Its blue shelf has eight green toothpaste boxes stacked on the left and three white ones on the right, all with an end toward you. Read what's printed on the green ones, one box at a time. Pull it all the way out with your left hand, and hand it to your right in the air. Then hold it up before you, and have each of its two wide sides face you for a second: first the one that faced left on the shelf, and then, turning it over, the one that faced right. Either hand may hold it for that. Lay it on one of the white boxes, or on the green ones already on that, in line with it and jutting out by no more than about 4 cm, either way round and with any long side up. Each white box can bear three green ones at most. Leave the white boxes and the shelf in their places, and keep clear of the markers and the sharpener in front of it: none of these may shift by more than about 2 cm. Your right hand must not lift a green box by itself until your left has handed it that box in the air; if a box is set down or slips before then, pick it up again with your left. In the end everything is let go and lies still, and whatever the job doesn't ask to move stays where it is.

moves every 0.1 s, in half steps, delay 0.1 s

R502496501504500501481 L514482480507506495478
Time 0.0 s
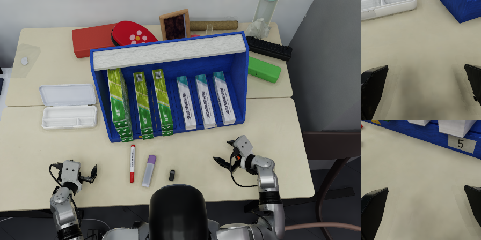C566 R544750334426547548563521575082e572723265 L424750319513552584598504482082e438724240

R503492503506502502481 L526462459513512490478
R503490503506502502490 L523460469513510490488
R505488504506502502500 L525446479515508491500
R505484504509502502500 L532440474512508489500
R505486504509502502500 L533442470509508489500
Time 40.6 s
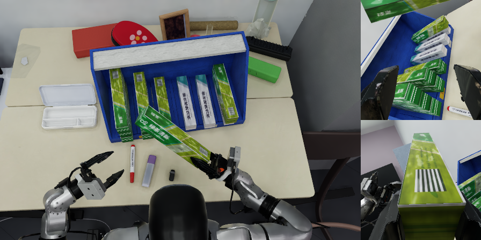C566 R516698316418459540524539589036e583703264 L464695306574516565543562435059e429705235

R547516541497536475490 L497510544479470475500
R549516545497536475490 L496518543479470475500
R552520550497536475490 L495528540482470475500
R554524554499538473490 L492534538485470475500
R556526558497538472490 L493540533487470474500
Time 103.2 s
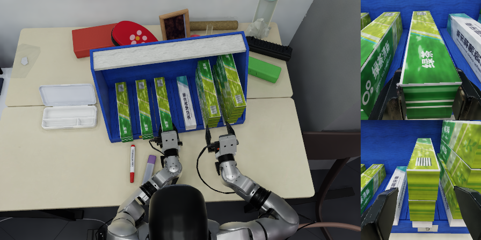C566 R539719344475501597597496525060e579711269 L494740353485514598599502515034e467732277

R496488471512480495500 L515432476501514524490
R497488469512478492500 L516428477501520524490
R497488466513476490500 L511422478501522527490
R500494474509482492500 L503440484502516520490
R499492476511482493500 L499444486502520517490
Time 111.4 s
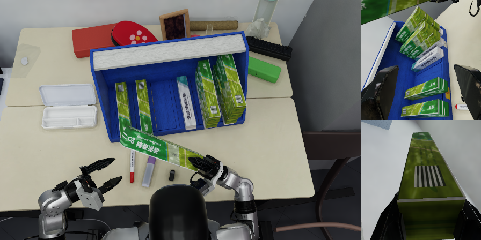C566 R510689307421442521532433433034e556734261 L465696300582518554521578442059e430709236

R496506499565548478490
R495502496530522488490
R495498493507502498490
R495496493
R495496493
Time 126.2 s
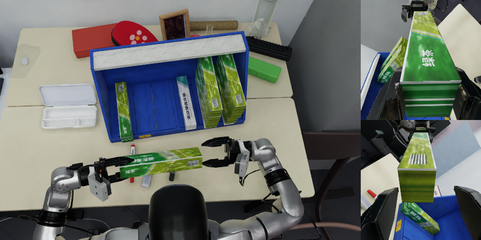C566 R521696313401497486494420559060e579703276 L475694300595519526501578437035e425701249

L499494502
hold
hold
hold
R481500495 L519502505
R461500491499502502500 L538504508
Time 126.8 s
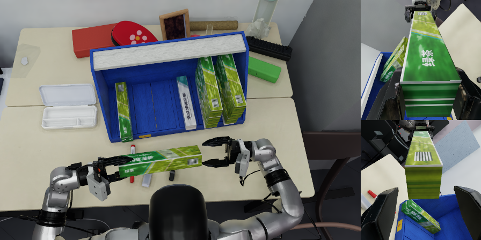C566 R520695314401496487496421561060e579704276 L475692301595517527504578438035e425701249

R456502487 L541510507
R465504489 L533512504
R479502494500498500465 L519510502
R488500495500498500465 L512508502
R494500495503498500479 L504506501
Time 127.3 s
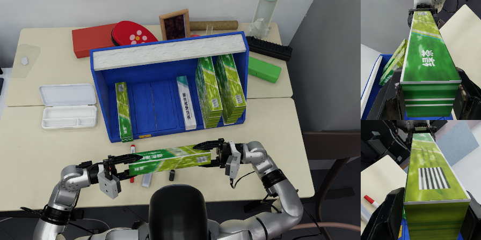C566 R515696313401495488497421562036e579704276 L481693302595518527503578437035e425700250

R494500495503498500489 L504502501
R494500495503498500491 L504502501500500500525
R494498495503498500491 L504502501500500500525
R502500494503496500491 L481502495500502503516
R510496500 L458502489
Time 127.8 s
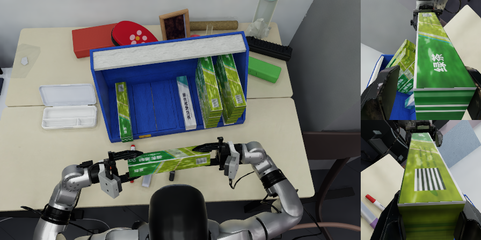C566 R514697312401497487494421561034e579704276 L482693302595518526503578438058e425700250

R502484501503514513490 L438498488499492502500
R490476502501526521490 L436498489500484500500
R486476499503522518490 L452498492502486501500
R484472500508520519490 L461500494503482503500
R489470504507524524490 L467508493500478503500
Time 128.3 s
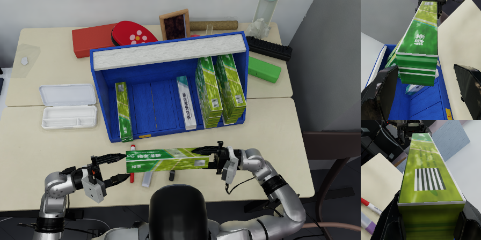C566 R513696311401490497506421561034e580705272 L470693301592516536510578439059e426703244

R491468508507526526490 L469516493499476504500
R490484497507512514490 L483508496502486504500
R491482498509514520490 L486508499500482503500
R493484496508518525490 L486512499499478502500
R491486495508516522490 L487514500499480502500
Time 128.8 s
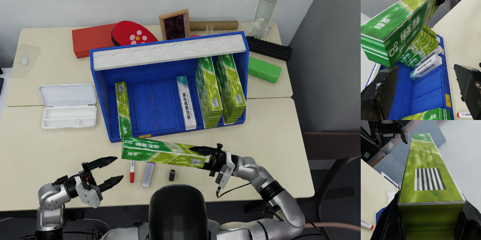C566 R511692312405473513530423557034e579710269 L465695300585517550519578440059e428706238

R492486494513516526490 L494508501500490503500
R491488492516518531490 L497506500
R493492489518518538490 L498506499
R495496488521516538490 L498506499
R498498490553532515490 L498506499
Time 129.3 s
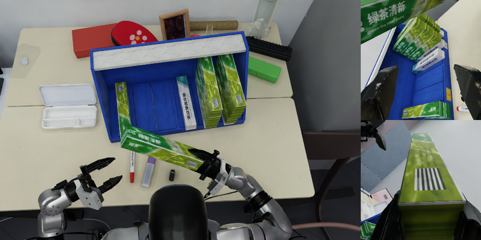C566 R510691311417448521555429544034e573721265 L465695300583517553521579442059e429707235

R499502494580552491490 L498506499
R499502494597566476490 L498504499
R500502497600572473490e439546483
R500504497601572471490e437540485
R500502497601572471490
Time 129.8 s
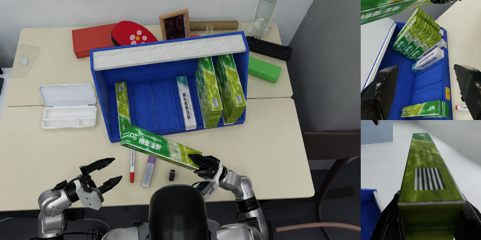C566 R510689308421442521549421465034e561732262 L465696300583518554521578441059e430707235

R497506497599574467490
R497504497599574470490
R497502497566548479490
R497500495532520490490e501500496
R496498492510502498490e508498496
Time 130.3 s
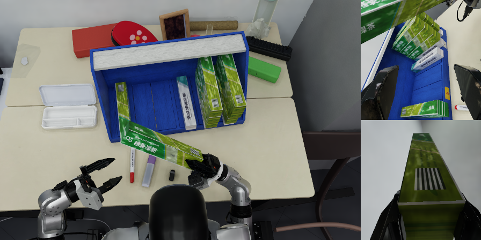C566 R510691307420445523509451414034e553736260 L465696300583518554521578441059e430707235

R495496491
R495496491503496505490
R495496491
R495498493
R497498497
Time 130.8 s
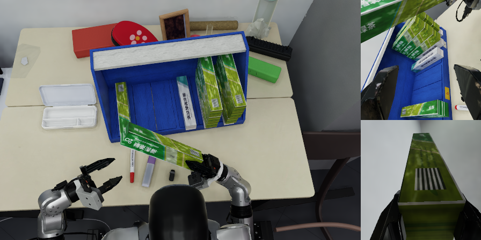C566 R509691306420444522510452413034e554736260 L465696300583518554521578441059e430707235

hold
hold
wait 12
R500500500465476508490
R500500500430450515490
R503500497409432523490
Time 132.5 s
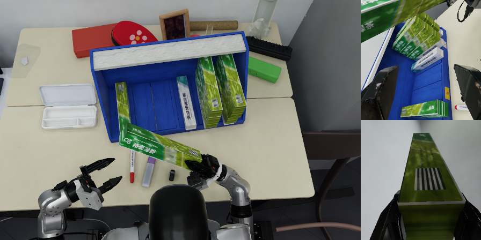C566 R509691307420445522522438425034e555735261 L465696300583518554521578441059e430707235

R504498495404428525490
R505496494402426528490
R505494494401426530490
R507492498399428531490
R506494502398430530490
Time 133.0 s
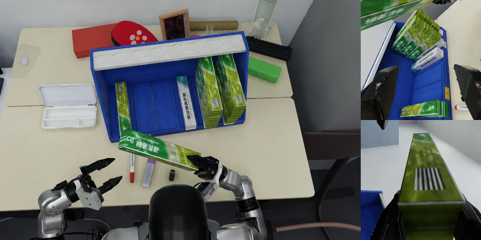C566 R509691309418447519555417505035e564729263 L465696300583518554521578441059e430707235

R506494502399430529490
R506494502401430530490
R506492499401430533490
R507492501399432531490
R507492501401432530490
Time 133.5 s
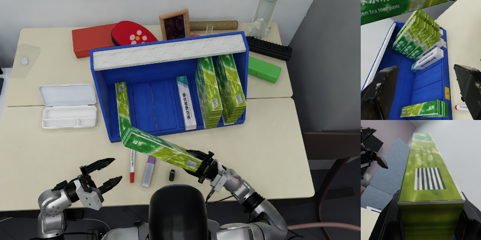C566 R508693311418446518542464583036e574719267 L465696300583518554521578441059e430707235

R508490499402430528490
R508490499403432530490
R507490501403432530490
R506488499438456522490
R506488499474480513490
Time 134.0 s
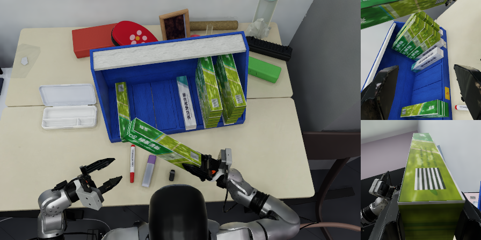C566 R507695311419444519496538593036e579712269 L465696300583518554521578441059e430707235

R507488498501496506490
R507488498507502504490
R507488501509502502490
R507488501509502502490
R506490499507502501490
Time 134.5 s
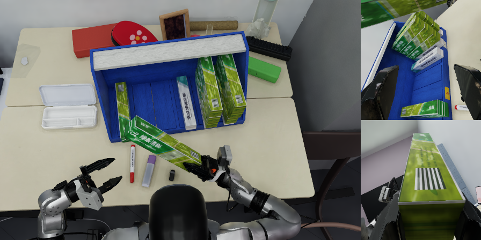C566 R507695310420443518493539592036e579711269 L465696300583518554521578441059e430707235

R504494501
R503496503
R502500501
hold
hold
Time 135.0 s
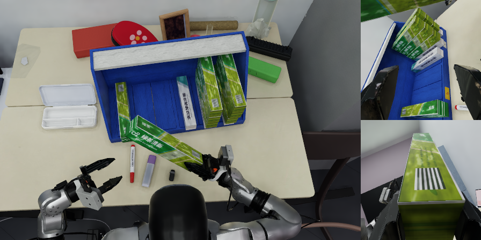C566 R508694311421442518494538592036e579711269 L465696300583518554521578441059e430707235

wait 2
R501512506501514493490 L500504513492488494500
R501522514500530484490 L500506526484476485500
R500528518501538480490 L500510538480470481500
R500528518502538478490 L499514543481468479500
R499534523502538478490 L499520546481468479500
R500538526501538477490 L498526547480468481500
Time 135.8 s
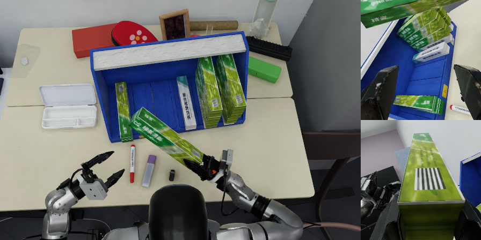C566 R510701316421455540524537590035e580712266 L464698307572515568544565438059e430706234

R499540530499538479490 L499532548480468481500
R501542534499540479490 L498536547481468479500
R502546538498538477490 L499540543485468477500
R503550541497538475490 L500544541485466477500
R503550547495536475490 L501550537487466479500
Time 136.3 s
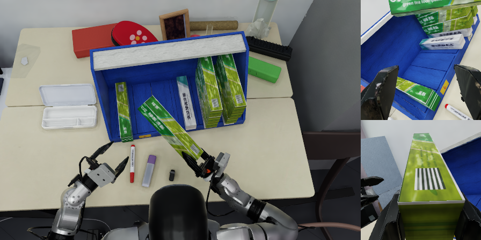C566 R512710324430468564556531577036e577716265 L464705318555514582569548446059e429706236

R502546548496536476490 L501556534487466479500
R504544552495536475490 L499560530489466478500
R504544555493534474490 L498562527491466477500
R507542558490534474490 L499564523492466478500
R507544560489534476490 L502566520492468481500
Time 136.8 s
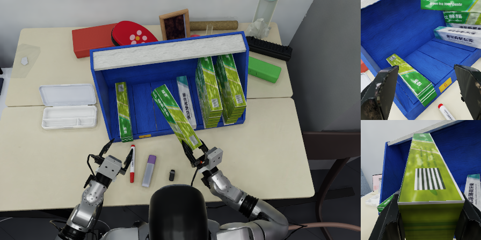C566 R514720336446484582580522557036e572721270 L463716325534512593589529464059e431713240

R507542560489534476490 L500568516494466482500
R508540563490534474490 L501566514496466483500
R509536562490534474490 L503562513498466483500
R509534559489530476490 L504554511500468484500
R507522539491520482490 L505534507500480490500
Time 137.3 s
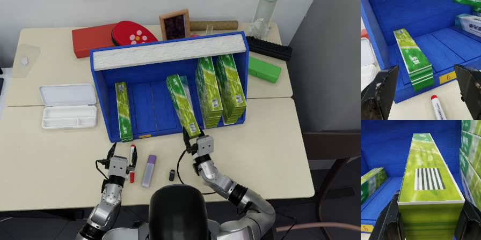C566 R517728349467499594594510533036e565724277 L462731329508513599599513490059e439725242

R505518532493518484490 L506524505502484494500
R503512531495518488490 L505520507504484493500
R500510531495516488490 L506518508505484491500
R504508527496514489490 L508512506504486493500
R500506518498508493490 L509508508505488494500
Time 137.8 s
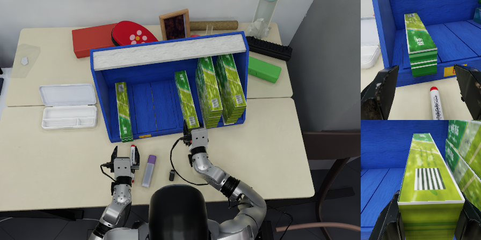C566 R518732355479508597598502521036e560724282 L461738330494514599600505505059e446731243

R496502515 L509506508505490494500
R494498513 L509506508505490494500
R493494512 L509504508505490494500
R493494512 L509504508505490494500
R492494509 L511500506504494495500
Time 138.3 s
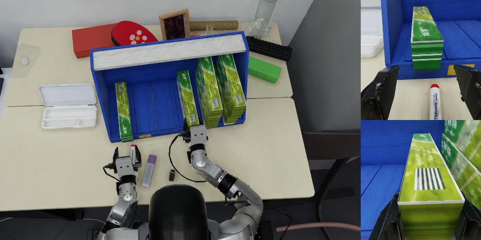C566 R519734357481509598598501519036e558724283 L460741332484514598599500516059e450734244

R495494506 L512494505
R495492503 L513490503
R493492502 L513490503
R493492502 L513488503504504501500
R493492502 L510490503
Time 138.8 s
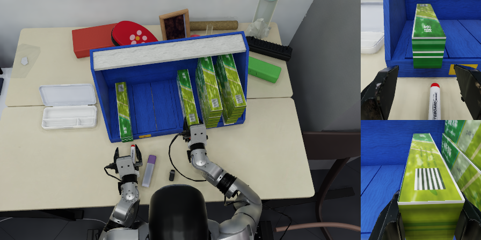C566 R518734358481509598598501519036e557724283 L461742332483514598599499517059e451735245

R494492501 L507492501
R497494500 L504496501
R497494500 L503496500
R496494499
R497496500
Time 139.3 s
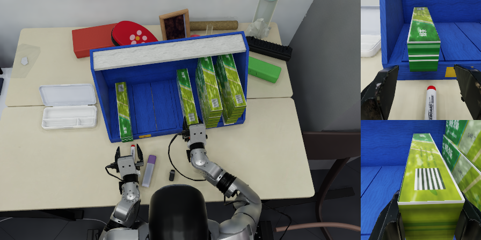C566 R518734358481508598598500519036e557724284 L462741332484512598599499516059e452735245

hold
hold
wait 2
R503504497 L493506528
R505510494498502499490 L484510554501498498500
R504508495498502499526 L479514570
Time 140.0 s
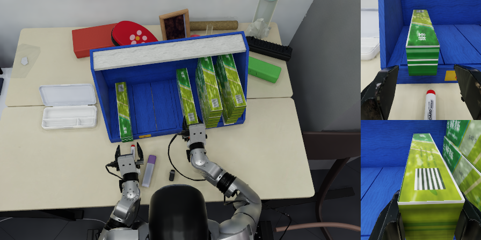C566 R518734358481508598598500519036e557724284 L461740337484511598599499516059e452735249

R504506498498502499526 L477512569
R505508491498502499516 L481510554
R507510482 L483510540
R509508464 L488508521498498499464
R511508452 L492502509498500499464
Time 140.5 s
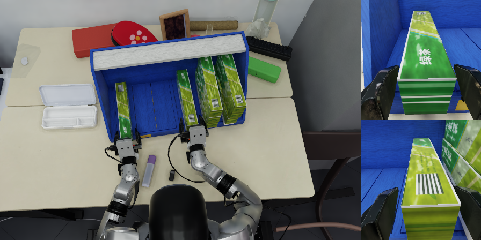C566 R519733356482506598598501518060e559725282 L459742348483512598599499517045e453735259

R511504439 L495498503501500498478
R510500434 L496498505501500498488
R501490439501486496500 L497488497501500498489
R489482447505472494500 L499480492501500498489
R487476453508466491500 L505460478505512507489
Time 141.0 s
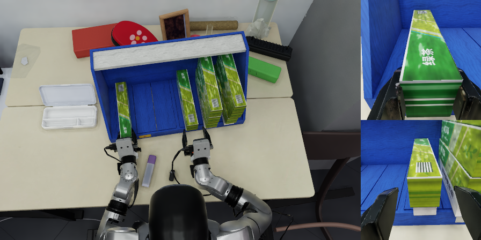C566 R520729344476504597597498524060e566723275 L459742347484513598599499516035e451734258

R487474456508464491500 L508444471509526515490
R493472461510464490500 L514430467513536519490
R496470463509464492500 L521424468514538517490
R503466468512466492500 L519426467516538515490
R504466473511466493500 L518426466517536517490
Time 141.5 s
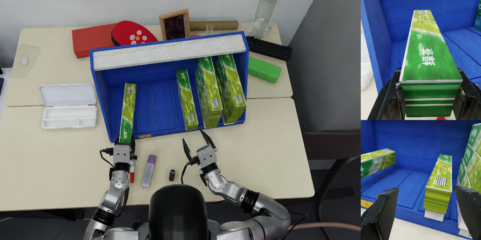C566 R518720336449497586586487550060e576715271 L462732339507509599599513491034e442729251

R509468474511468493500 L517424467517536517490
R510466475511468493500 L517420467519536518490
R513468477512468492500 L516422464519538518490
R515468479514468493500 L515426463520538516490
R520472482515472491500 L515426463520536516490e479464478
